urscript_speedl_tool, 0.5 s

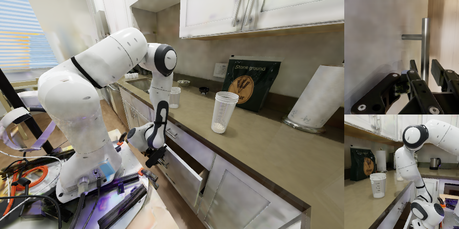R -75 695 502, 43 89 12, -70 42 -58, 28. Camera 855, 0 51 86, 100 0 0

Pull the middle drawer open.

speedl(in_tool([-0.042, -0.059, -0.183, -0.09, -0.15, -0.30]), a=5)
rq_move(228)
